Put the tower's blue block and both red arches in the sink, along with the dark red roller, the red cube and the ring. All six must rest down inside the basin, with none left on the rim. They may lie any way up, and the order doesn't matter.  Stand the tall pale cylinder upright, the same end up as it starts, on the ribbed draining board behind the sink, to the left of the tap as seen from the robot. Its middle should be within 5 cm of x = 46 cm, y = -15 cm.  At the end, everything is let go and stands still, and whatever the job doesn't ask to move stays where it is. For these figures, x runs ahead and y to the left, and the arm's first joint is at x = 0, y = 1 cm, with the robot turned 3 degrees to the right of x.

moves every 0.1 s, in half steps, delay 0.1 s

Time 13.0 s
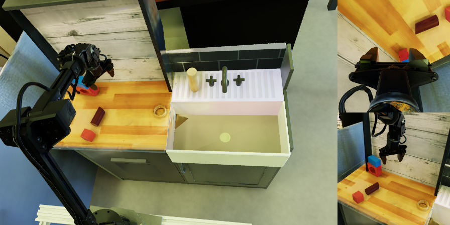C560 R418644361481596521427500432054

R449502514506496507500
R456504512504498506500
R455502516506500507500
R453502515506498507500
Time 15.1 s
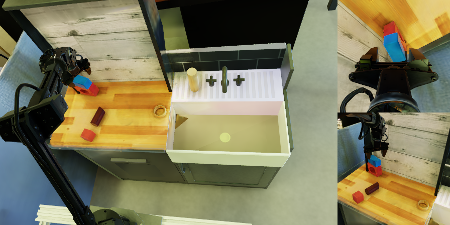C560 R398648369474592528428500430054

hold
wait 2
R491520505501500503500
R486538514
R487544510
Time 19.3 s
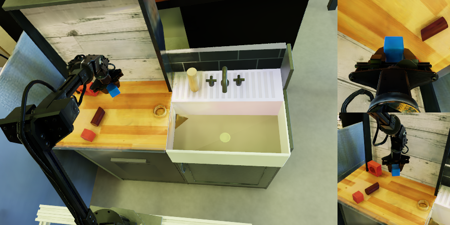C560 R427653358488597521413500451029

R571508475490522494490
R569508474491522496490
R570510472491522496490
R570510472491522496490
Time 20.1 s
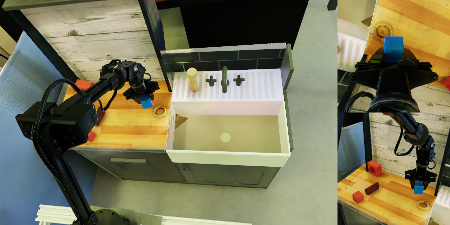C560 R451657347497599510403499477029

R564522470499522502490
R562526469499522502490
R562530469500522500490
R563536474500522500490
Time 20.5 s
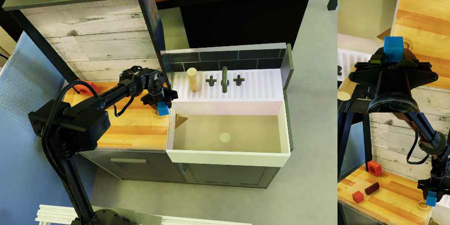C560 R464659342499599511400500492029

R561542478499522502490
R552556485499520502490
R544564492499520502490
R531572498499514502490
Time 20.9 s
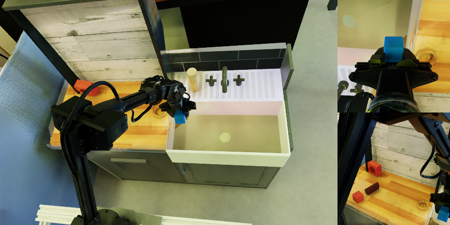C560 R476669337501600509400500506029

R528572505502512501490
R517570507501508503490
R510560508
R506550507
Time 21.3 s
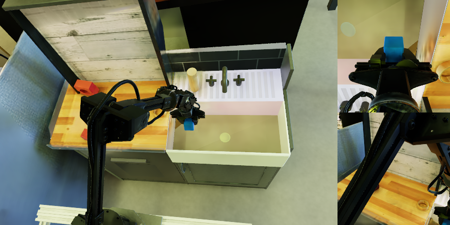C560 R479680338501600510401500511029

R503530508
R500526506
R500526506
R498528504
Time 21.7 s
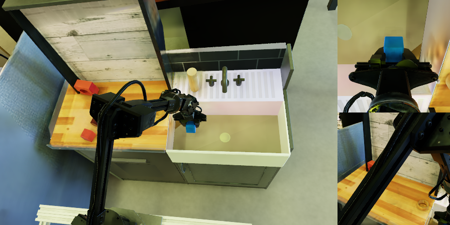C560 R480686338501600509401500513029

R498524504
R500522506
R500520506
R498520506
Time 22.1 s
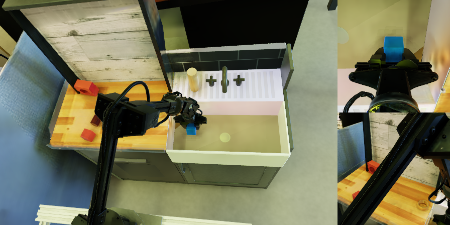C560 R480689338501600509401500513029

R498520506
R498514506500498500516
R498508506500498500516
R499504508503498499513
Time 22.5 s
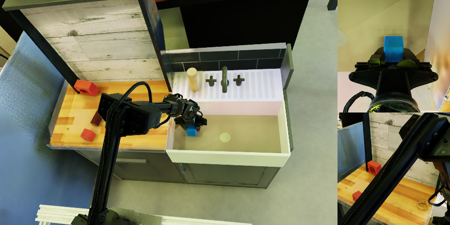C560 R480691338501600509401500513042

R498506506
R498506506
R498506504
R498504504
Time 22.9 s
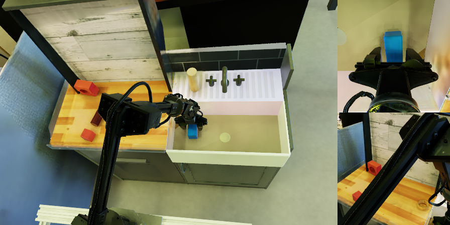C560 R480692338501600510401500513043

R499504502
hold
hold
hold
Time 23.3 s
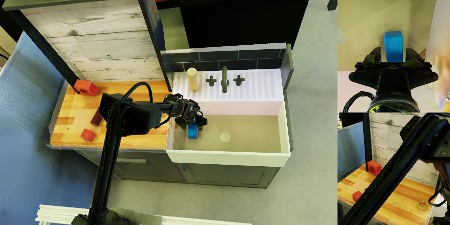C560 R480692339501600510401500513043

hold
R504472500
R507446494497500501500
R510432502498496499500
R515424515503490497500
R502428516503480497500
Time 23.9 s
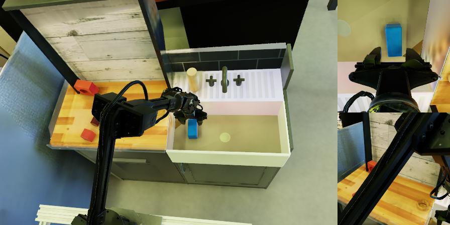C560 R480682340500599510400499509043

R488430519501474498500
R468436519500472500500
R457444521501470498500
R439452522501468498500
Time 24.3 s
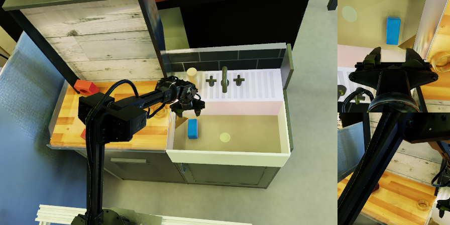C560 R478673342498599510400498495043

R431460521501468498500
R428466522501468498507
R426474517500470500507
R425476519500470500507
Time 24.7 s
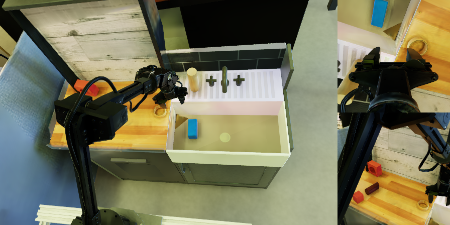C560 R465665349497599513404500473049

R427474520501472498500
R425476519501470498505
R423478518500470500500
R422486516498470499500
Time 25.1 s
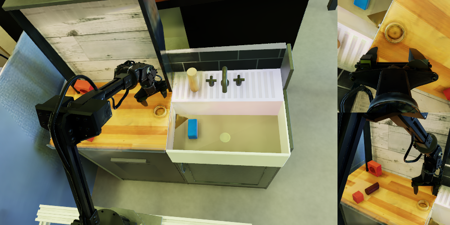C560 R451662351494599510410499455055

R425484519501468498500
R423486518500468500500
R421488517500468500500
R423488518500468500500
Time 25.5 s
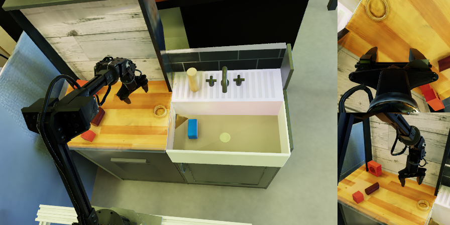C560 R439660355492599510420500440055

R424486516498468499500
R426490517498468499500
R424490516498468499500
R424492516498470499500
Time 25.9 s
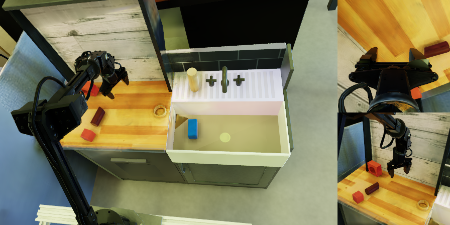C560 R424656360490599509436500423055

R424492516501470498500
R424492516499472497500
R427492515498474499500
R453498509498482499500
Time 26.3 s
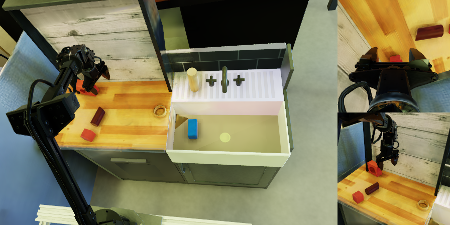C560 R410653365487599508451501413055

R461500506499484497500
R460500507499484497500
R458498509498486499500
R469500502498490499500
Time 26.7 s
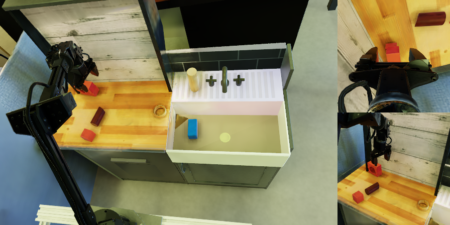C560 R403653367486599507458501409055

R476506501499490497500
R480506502499492497500
R480506502498492499500
R482506501498492499500
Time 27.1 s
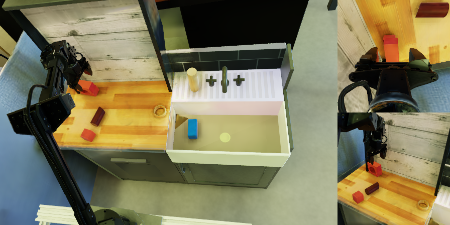C560 R398653369486599507464501407055

R485506500499494497500
R485506500499494497500
R483504499499494497500
R487504499
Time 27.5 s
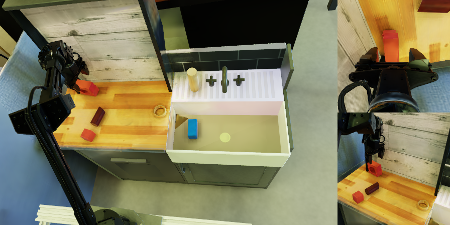C560 R395654370485599507467501406055

R493504497
R497502497
R500502496
hold
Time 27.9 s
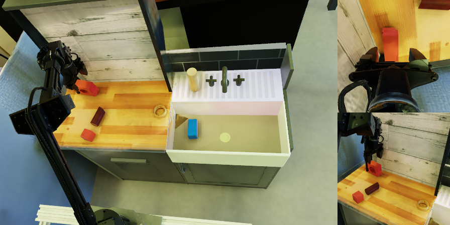C560 R394654370485599506467501405055

hold
hold
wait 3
R498522499499502502500
R494544498498506504500
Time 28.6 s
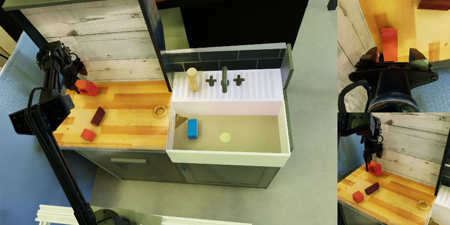C560 R394655370486599506468501405055

R493546501
R495540502499502502500
R494528504
R495520502
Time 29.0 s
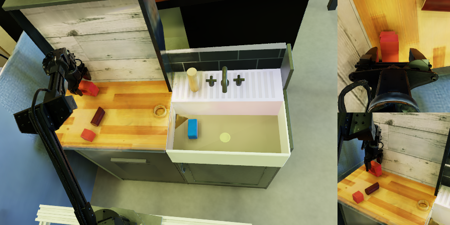C560 R394662370486599506467501405055

R495510502501500503460
R496504500501500503460
R497500501501502503460
R497500503501502503471
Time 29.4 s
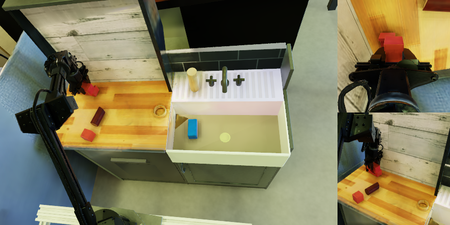C560 R394664370486599505467501405029

R497500503501502503471
R497500501501502503471
R501484503
R506468502
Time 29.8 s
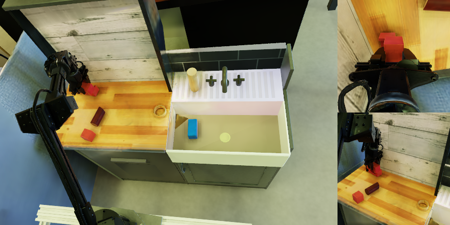C560 R394664370486599506467501406029

R511450505501502498490
R516438504
R510452506
R506472507
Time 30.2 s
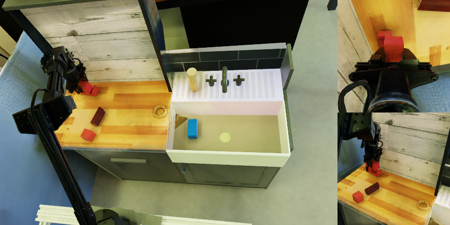C560 R393658369486599505468500405029

R507486505
R506490502
R505490504
R505490504
R503492503
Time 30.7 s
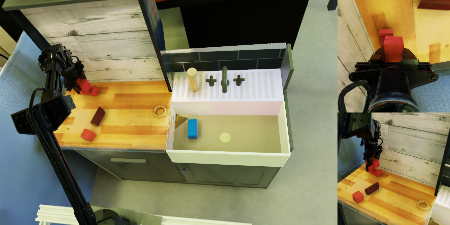C560 R393657369486599505468500405029

R504494502
R504494502
hold
hold
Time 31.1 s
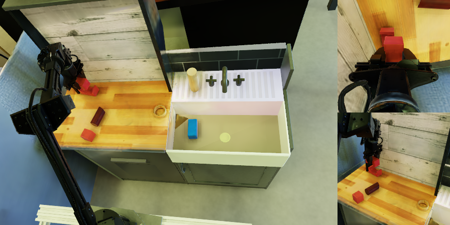C560 R394656370486599505468500405029

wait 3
R526504485500506500490
R549506470499510502490
R566502466499516502490
R570500471500522500490
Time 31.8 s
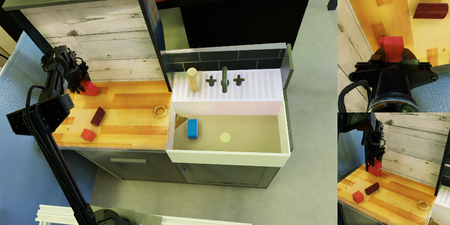C560 R402657365487599506461500408029

R567498469500522500490
R564500466500522500490
R566500466500524500490
R568500467500526500490
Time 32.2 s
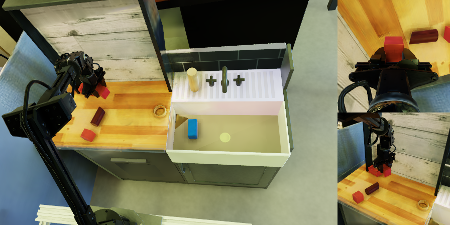C560 R415657359489599507448500414029

R566500466502526501490
R566500466501526498490
R566500466500528500490
R566500466500530500490
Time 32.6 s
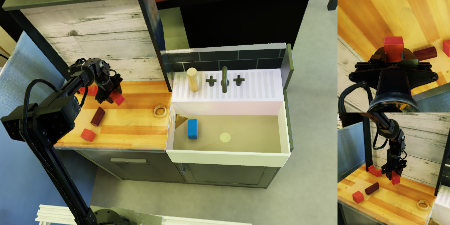C560 R427657352491599509434501425029

R568502465500532500490
R568502465501530498490
R569504464500532500490
R566504465500532500490
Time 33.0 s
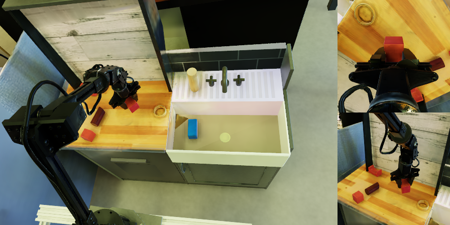C560 R440657346493599510419501441029

R570508466498532499490
R568508465500532500490
R566518465498532499490
R563522463496534500490
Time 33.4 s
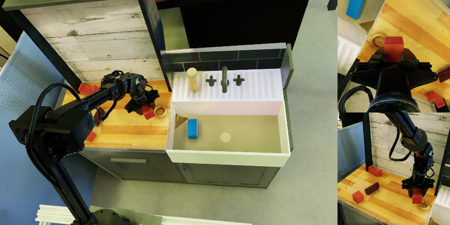C560 R453659339496599511408500461029

R562526465496532500490
R565528464497532501490
R565532464498530499490
R564540461496532500490
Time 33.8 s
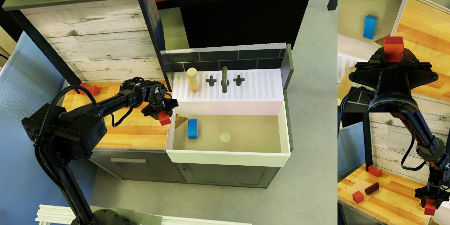C560 R466662334499599513402501482029

R559546462497530503490
R556548463497528503490
R552552463497524501490
R550556467497520501490
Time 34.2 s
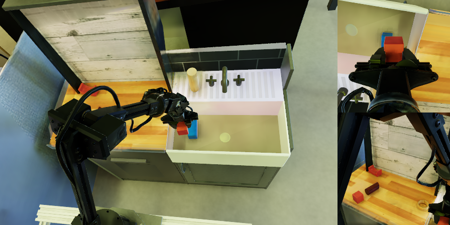C560 R478670329502599512400502500029

R542560467497518503490
R537566468499518502490
R522542479499510502490
R516538483
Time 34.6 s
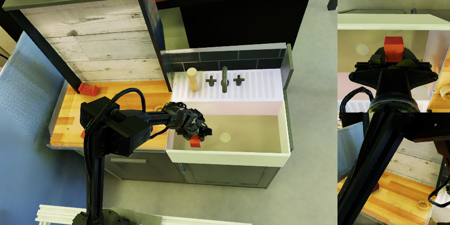C560 R484680322501600509401500512029

R515544489
R514548486
R508532490
R503526497
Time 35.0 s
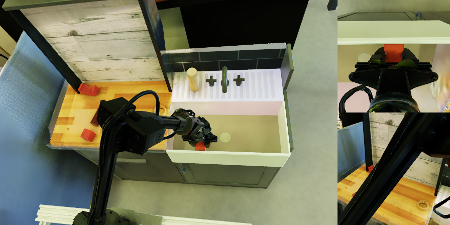C560 R487686320501600509401500512029

R500526500
R496528498
R498524499
R499522502
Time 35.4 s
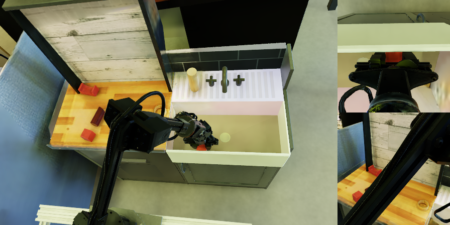C560 R487690320501600510401500512029

R497522501
R498522499
R498522499500496500490
R497516501500496500516
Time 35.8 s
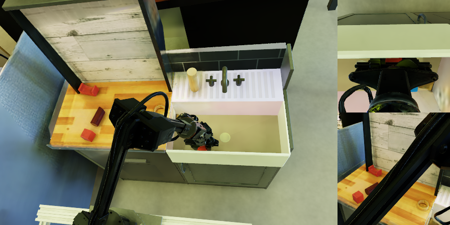C560 R487693320501600510401500512029

R497508501500498500516
R500506500500500500513
R497506501
R497506501
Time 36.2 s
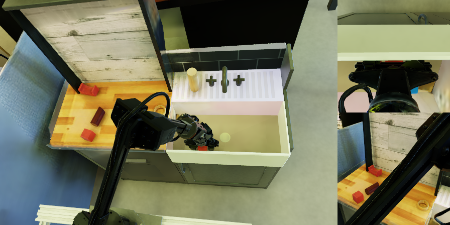C560 R487693320501600510401500511044

R497506501
R498504499
hold
hold
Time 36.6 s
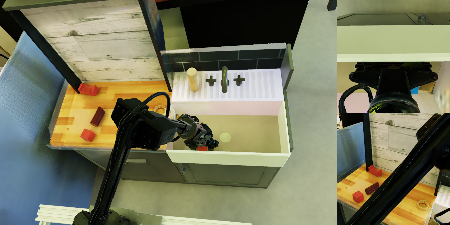C560 R487694320501600510401500512044

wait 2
R496476500
R491450501498498499500
R485436511
R478430517
R466436525500490500500
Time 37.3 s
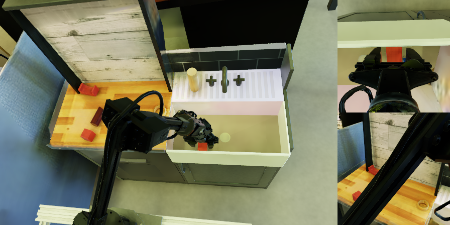C560 R486685322502599510401500514044

R461440527500484500500
R456446527500484500500
R453448530501484498500
R450454533499482497500
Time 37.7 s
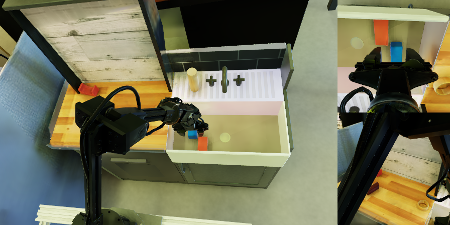C560 R479674328501599512400500505044

R447458534499480497500
R444464535501478498500
R439468533501478498500
R436472534501478498506
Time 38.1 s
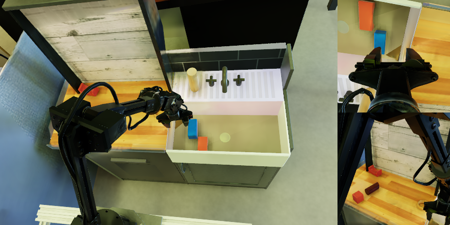C560 R468669334499599510400499492044

R436476534501476498506
R435480536504476500507
R435482536507478499500
R435484536509478499505
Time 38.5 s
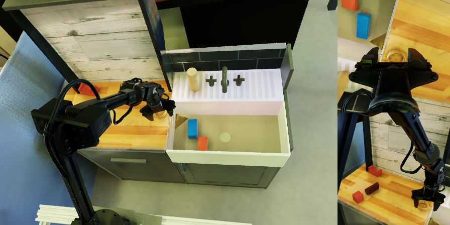C560 R457666340497599512403500477052

R432486535510476502500
R431490532509476504500
R429494531509476504500
R430494534511478505500
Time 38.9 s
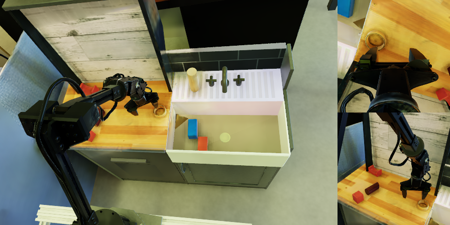C560 R444664347493598517407500463055

R431494532513476505500
R431494532513476505500
R431496530510478506500
R430496529512478507500
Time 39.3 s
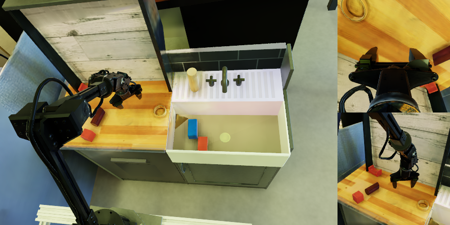C560 R432662354486596525414500450055

R430498529512478507500
R430500528510480508500
R430500528510480508500
R430502528510480508500
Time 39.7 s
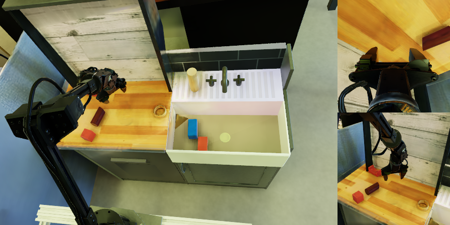C560 R419661360476592531421500438055

R431502526510482508500
R456504512505488504500
R461504510503490503500
R458504513504488506500
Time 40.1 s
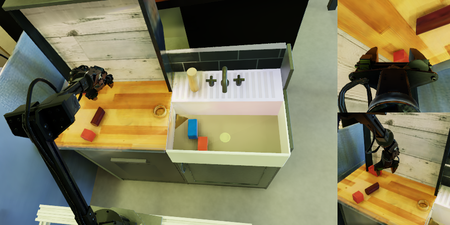C560 R410661364469589533427500432055

R455504514504488506500
R470506505501492503500
R477508503499492502500
R478506506501494503500
